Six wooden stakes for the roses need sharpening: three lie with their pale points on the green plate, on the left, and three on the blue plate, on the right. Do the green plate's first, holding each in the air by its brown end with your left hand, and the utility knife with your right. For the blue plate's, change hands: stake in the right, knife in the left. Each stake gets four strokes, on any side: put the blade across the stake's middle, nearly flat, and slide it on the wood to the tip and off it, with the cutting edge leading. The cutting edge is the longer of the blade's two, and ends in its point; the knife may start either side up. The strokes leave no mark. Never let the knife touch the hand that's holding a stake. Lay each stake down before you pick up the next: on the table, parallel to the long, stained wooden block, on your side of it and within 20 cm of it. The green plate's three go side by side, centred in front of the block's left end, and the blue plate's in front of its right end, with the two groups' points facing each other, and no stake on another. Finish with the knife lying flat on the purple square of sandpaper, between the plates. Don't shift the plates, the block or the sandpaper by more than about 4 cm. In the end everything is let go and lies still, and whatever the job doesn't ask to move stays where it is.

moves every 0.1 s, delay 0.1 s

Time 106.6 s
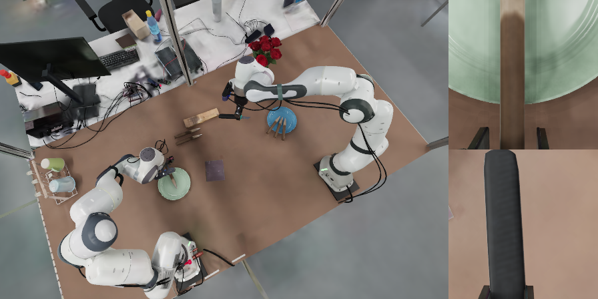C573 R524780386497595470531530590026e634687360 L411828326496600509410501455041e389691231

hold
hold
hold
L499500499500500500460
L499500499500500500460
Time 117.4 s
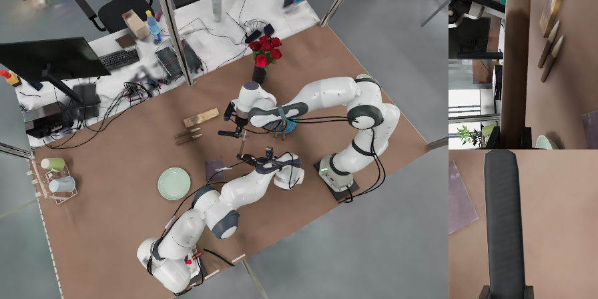C573 R523794364489595471532531589026e636682353 L521791330411526537525596492019e493719255

R510507541 L499498500
R508506536 L500498500
R500491528
R492475518
R489474510 L502501502
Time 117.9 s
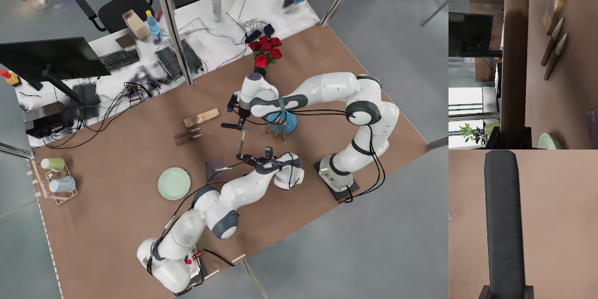C573 R526794376489595470533532589026e637683356 L520790330410525536524597493019e493718255

R486476492 L503503502
R485483476 L502503502
R484487461 L502503502
R485490454 L502503502
R486492452 L502503502
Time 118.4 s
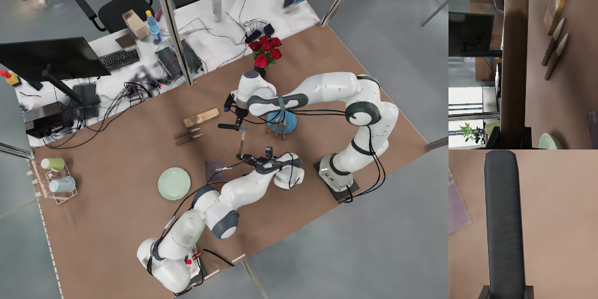C573 R522788370489594468530533589026e636683356 L520789330410525536524597493019e493718255

R489494456 L502503501
R491498460503501499490 L501502501
R494501465503502499490 L501502501
R496502470503502500490
R498501476503502500490
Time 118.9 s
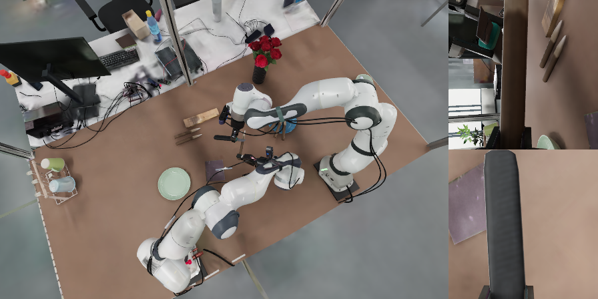C573 R517788353491594467530534589026e634683352 L521790330411526537525597493019e493718255

R499500482504502500490
R501501490504502500490
R503503495504502500490
R505504499504501499490
R505505501503501499490
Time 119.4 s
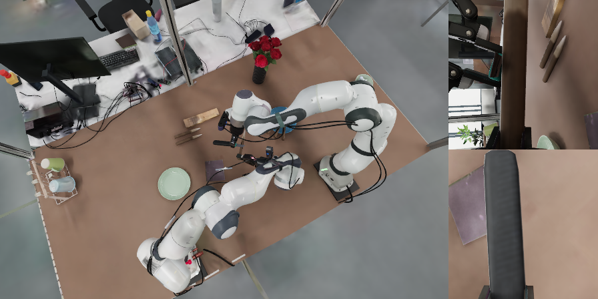C573 R516791347490594467530534589026e633683351 L521790330411526537525597493019e493718255

R504504501503501500490
R503503502504501500490
R503504502503501500490
R500500500500500500490 L500500500
R500500500 L500500500
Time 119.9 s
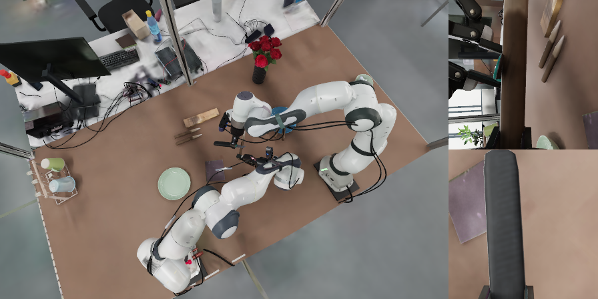C573 R516792347490594467530534589026e633683351 L521791330411526537525597492019e493719255

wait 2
R501502502
R502505503
R505506513
R508506524
R511508536
R514508544
R512507535
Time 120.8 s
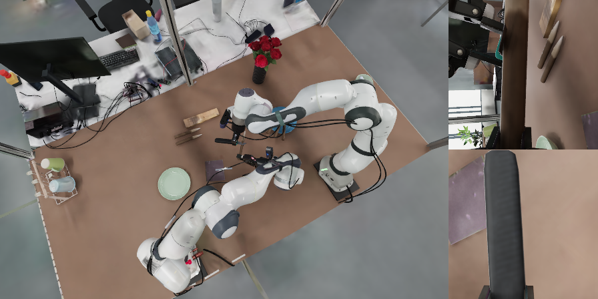C573 R518793353490594468531534589026e634683352 L521791330411526537525597492019e493719255

R513508534 L499498500
R513510534 L499498500
R511509529 L499498499
R512508535 L499497499
R512507539 L499497499
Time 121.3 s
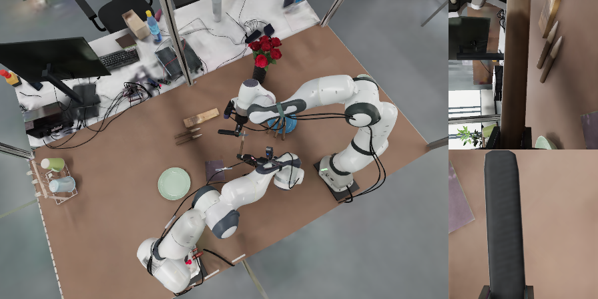C573 R523795367489594468531534589026e635684355 L521792331411526537525597492019e493719255

R509506535 L499497499
R504490527 L499497499
R498475517
R494473508
R490475490 L501503500
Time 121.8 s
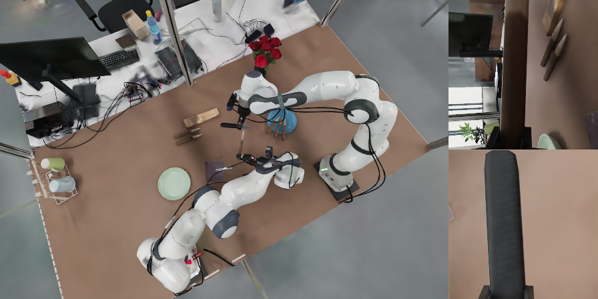C573 R526794377489594467531535588026e636684358 L521790330410525536524597493019e493719255

R488481474 L501503500
R487484460 L500503500
R487488453 L500503500
R488490451 L500503500
R491493453 L500503500
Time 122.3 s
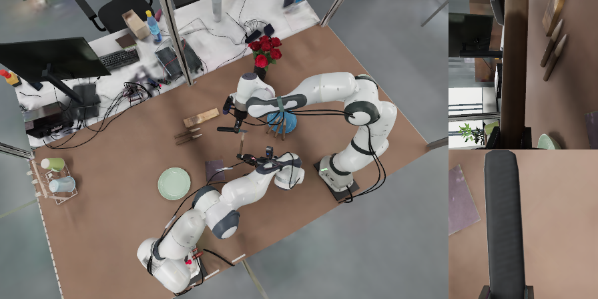C573 R521789367490593465529536589026e635684356 L521790330410525536524597493019e493719255

R493497457 L500503500
R495500463503502499490 L499502500
R497501469503502500490
R498501475503502500490
R499500481503502500490
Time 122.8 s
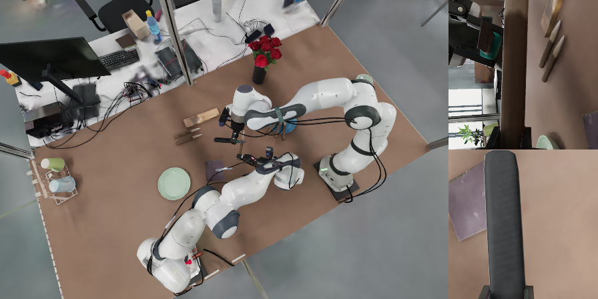C573 R517790350491593465528536589026e633684353 L521791330411525537524597493019e493719255

R502501489502502500490
R503503494502502500490
R504504498502502500490
R504504499503502500490
R504504500503502500490
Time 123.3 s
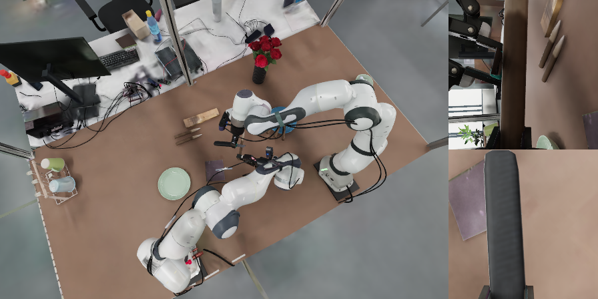C573 R517792347491593465528536589026e633683352 L521791330411525537524597493019e493719255

R503503500502502500490
R500500500500500500490 L500500500
R500500500 L500500500
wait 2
R500501500
R501503500
R504504511
R507505521
R511507534
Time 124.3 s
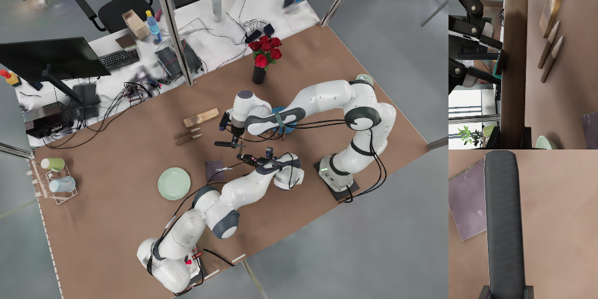C573 R517793348490593465529536589026e633684352 L521792330411526537525597492019e493719255

R514508544
R512507535
R513508535
R513509535
R511509530
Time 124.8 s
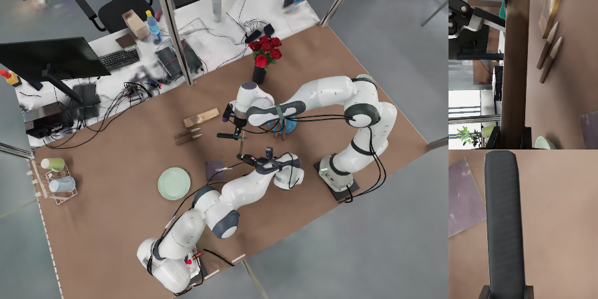C573 R521795361489593466529536589026e635684355 L521792331411526537525597492019e493719255

R512508536 L499498499
R512508540 L499498499
R509506535
R504491526
R498475517
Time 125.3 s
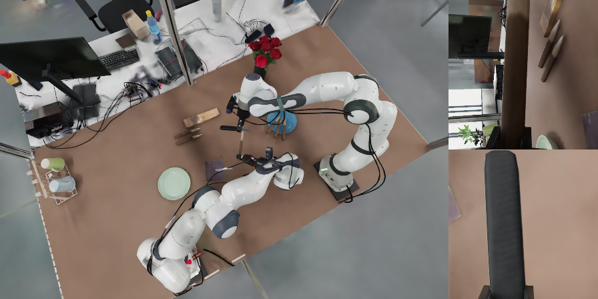C573 R526796374489593466530536589026e636685358 L521791330410525537524597493019e493719255

R495474508 L503502501
R490476491 L503503501
R489482474 L503504500
R487484460 L503504500
R491487467 L502504500
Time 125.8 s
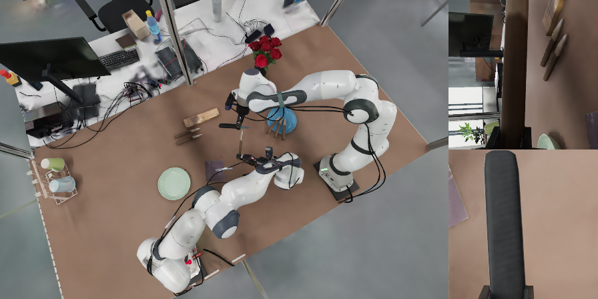C573 R523791373489593464528537589026e636685358 L520791330410525536524597493019e493719255

R492490465 L502504500
R494493464 L502503500
R494496461 L501503500
R494499458502502499490 L500502500
R495501461503502499490
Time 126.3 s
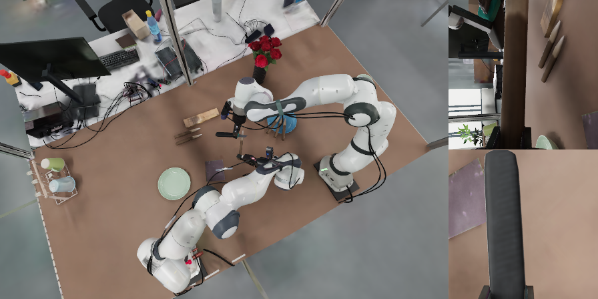C573 R519789359491592463527538589026e634684355 L521791330411526537525597493019e493719255

R496501466503502500490
R498500473503502500490
R499499481503503500490
R502501489502503500490
R503503495502503500490
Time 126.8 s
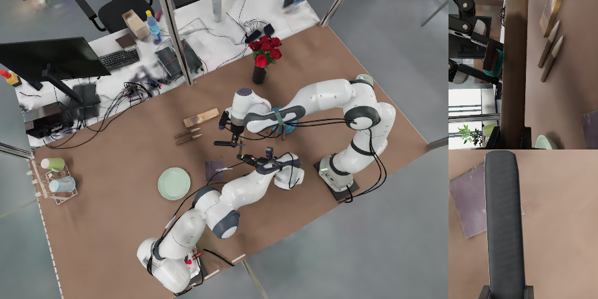C573 R517791347491593463527538589026e633684352 L521792330411526537525597493019e493719255

R504505498502502500490
R504505499502502500490
R504504500502502500490
R503504500
R503504500
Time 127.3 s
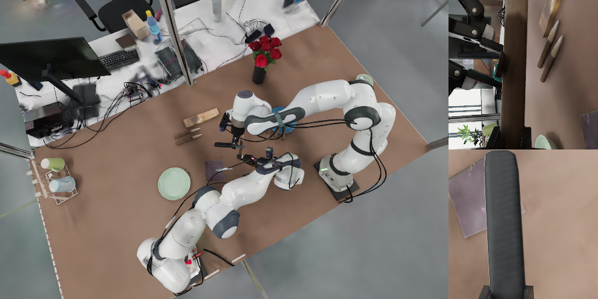C573 R517793346491593463527538589026e633684352 L521792330411526537525597493019e493720255

R503505500 L499498500
R500500500500500500490 L500500500
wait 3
R501502501
R501504501
R504505512
R507506522
R511508536
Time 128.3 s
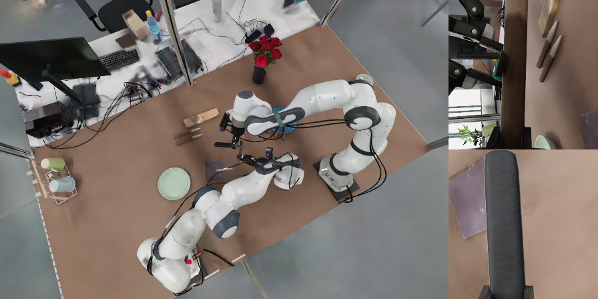C573 R518794347491593463527538588026e633684352 L521792330411526537525597492019e494720255

R514509544
R513507536
R513509535
R513510535
R511509530
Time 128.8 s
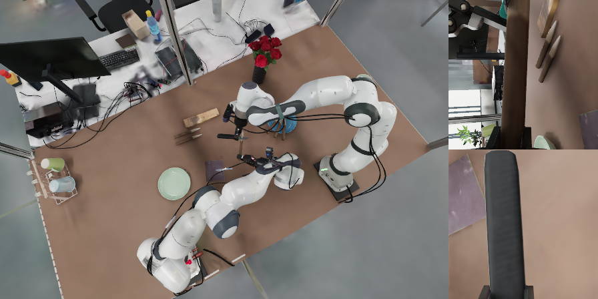C573 R522796361489593464528537589026e635684355 L521793330411526537525597492019e494720255

R511509535
R511508540
R509507535
R505495534501499498490
R500482532502499498490
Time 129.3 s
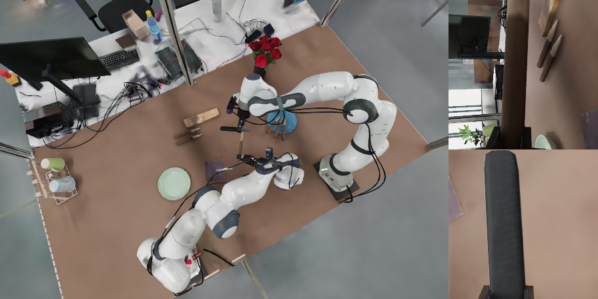C573 R526797374489593464528538588026e636685359 L521792330410525537524597492018e493720255

R494468529504499498490 L500502488498502497490
R491458527506499497490 L498503476496504495490
R493464522506500497490 L498503473495504495490
R495467518506501496490 L483504473491507491490
R497470515507502496490 L467506478488509488490
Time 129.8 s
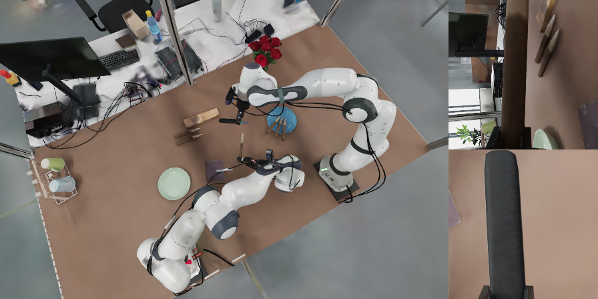C573 R524787382488593466528536589026e636685360 L522792326411527537526596490018e491716254

R499476512507502495490 L462506483488509488490
R500483508506501496490 L452505490488509487490
R502490506505501496490 L448506495488510487490
R503496506504501496490 L452507497488510488490
R504498506504501496490 L451507499486510488490
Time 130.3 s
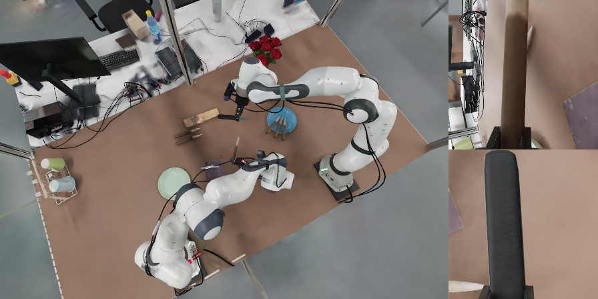C573 R522780384488594468529534589026e636685359 L510795326420545540538589476018e477700255

R504498506504501496490 L453507501485511488490
R504498506504501496490 L458506501486511489490
R502497505503500497490 L458505503486511489490
R501497503 L458506503485511488490
R500498502 L462505502486511489490
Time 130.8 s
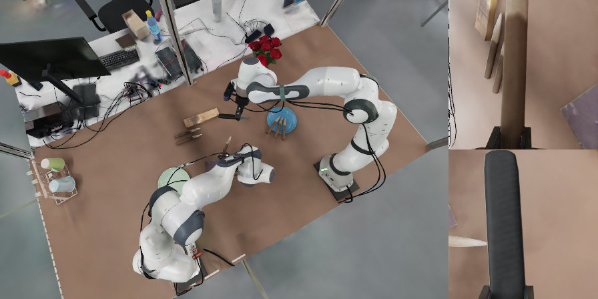C573 R523780385491595471530531590026e636685359 L494799332432562539547578459018e460687251

L461505503486511489490
L460504503486511488490
L465504502487510489490
L464504504487511488490
L463504505487511488490
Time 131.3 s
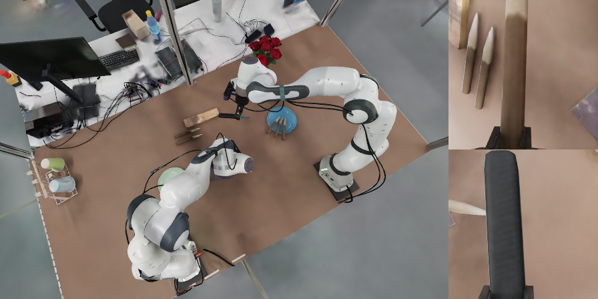C573 R523780386492595471531530590026e636685358 L479803338446577534552563442018e448681246

L467504504488510489490
L465504506488510488490
L464504508488511488490
L468504507489510488490
L465504509489510488490
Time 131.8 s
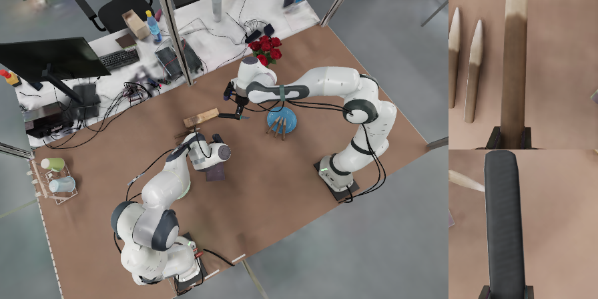C573 R523780386492595471531530590026e636685358 L464806343461588526553544427018e438679244

L466505510489510487490
L470505510489510488490
L470509514489510487490
L472512518489510486490e475513515
L478515520490510486490e474517519
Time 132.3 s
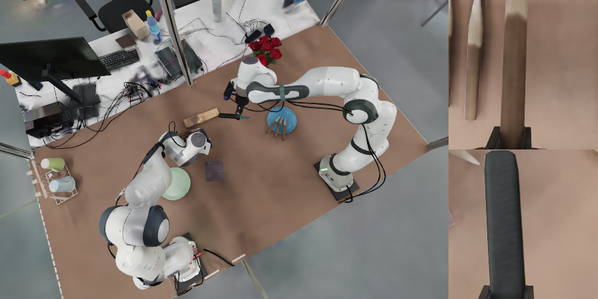C573 R523780386492595471531530590026e636685358 L448808346475596515549526417018e430679244

L478521522489510485490
L477525523488510484490
L480525521489509485490
L484532520491507488490
L491535518494506490490
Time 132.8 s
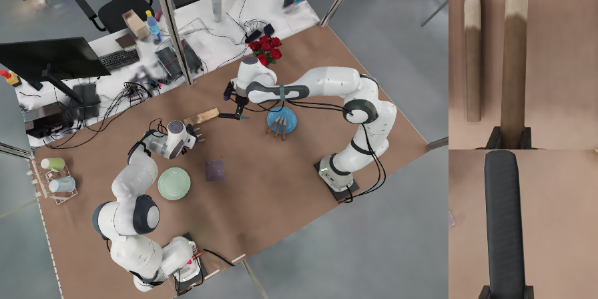C573 R523780386492595471531530590026e636685358 L435814352489599503543507410018e420686250

L500530514496504492490
L504528510498503494490
L505524507499502496490
L504516506500502498490
L504513507501503499490
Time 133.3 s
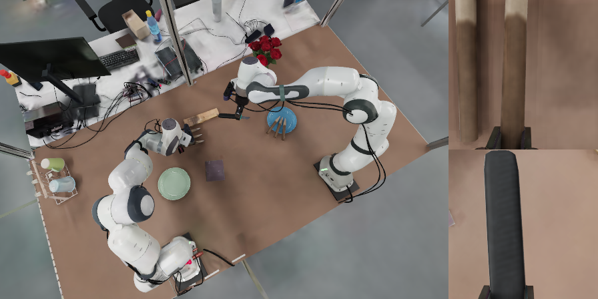C573 R523780386492595471531530590026e636685359 L433825354496600497542499409018e414694257

L504511508502503500490
L500500500500500500490
L500500500
hold
hold
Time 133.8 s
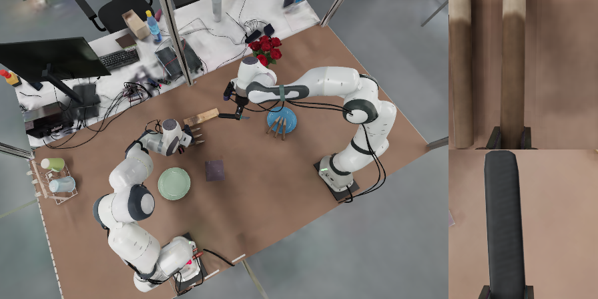C573 R523780386492595471531530590026e636685358 L432827354496600496541498409018e413695258

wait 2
R502508489504499502490 L502506501502501496490
R503515478507497504490 L503513502504501493490
R506523467510496506490 L504516503505502491490
R512526461512496506490 L506519501505502490490
R518522464512497505490 L508517500505503491490
R521521467512498504490 L509513500504503492490
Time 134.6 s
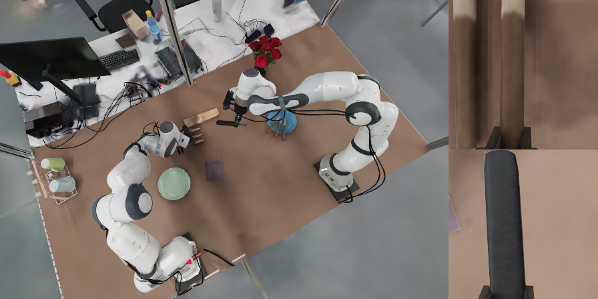C573 R521787376487596475525527593026e637683355 L431830354501600500542500409018e411697258

R522521469512498504490 L510509500503503493490
R520523469512499504490 L510507500502503494490
R518517477510500503490 L511505499502502495490
R516521478510500504490 L511504499502502495514
R515524480510501504490 L510503499502502495514
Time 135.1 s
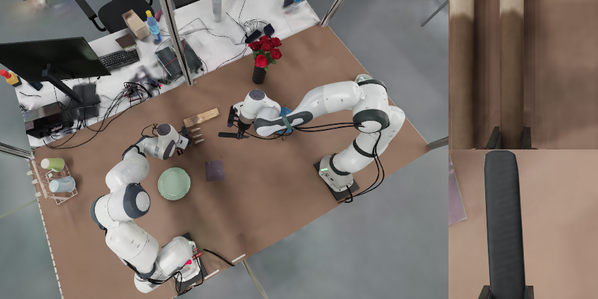C573 R524797362483597484518519596026e639679348 L431833355504600502541500409018e409698258

R514529478510501505490 L509502499501502496514
R513523482508501504490 L509502499501502496508
R512527486508501504490 L509492499501502496500
R510531491509501504490 L508484499501502496500
R508538492509501505490 L504476499
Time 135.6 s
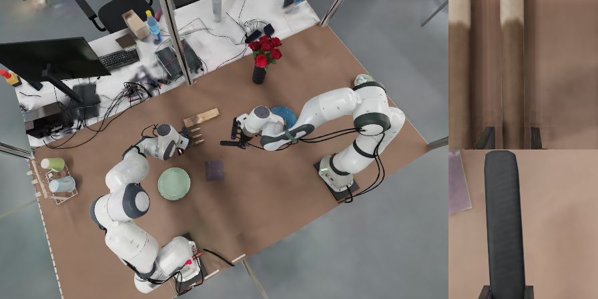C573 R527808353478597494514509599026e637679345 L434832355507600503540500408032e408698258

R506531492506501504490 L501479498
R504534494505501505490 L498469495
R502535498506500505490 L497458493
R501533500506501505490 L496454493
R501534499503501504490 L495447492499500504500
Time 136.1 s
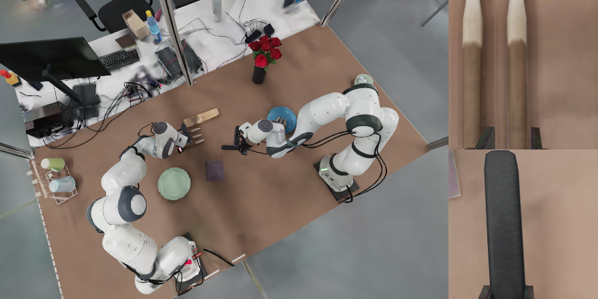C573 R528820351474597501511502599026e632682345 L435825357511599504540499408032e407696255

R501532499501502503490 L494445491499500504500
R500524501 L495455490499501504500
R500519502 L495459489499501503500
R498515503 L495463489499501503500
R496509503500502502523 L496474490
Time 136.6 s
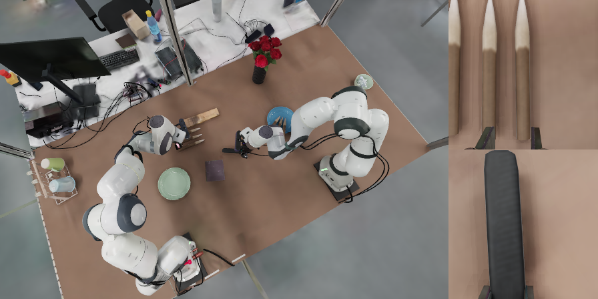C573 R529832350473596503510500599026e624687345 L435809357510599504540500408032e410689249

R495504503500502502523 L495483490
R495500503500502502523 L496490491
R495498503501503502514 L497494491
R497499503 L497494491
R498499502 L497494492
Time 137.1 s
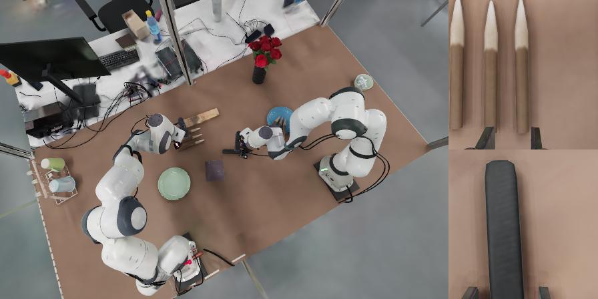C573 R529834350472596503511500599049e623688345 L435805356510599504539500408032e411687247

L496493493
L497494495
L498496496
L499498498
hold
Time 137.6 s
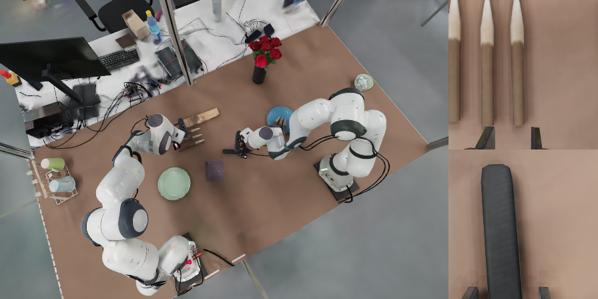C573 R528833351471596504513500599049e622688344 L434803354508600504539500408032e413685245

L500502501
R501485500 L501502502
R501470500 L501502503
R501467500 L501501503
R508461503498506497492 L516503502500503500517
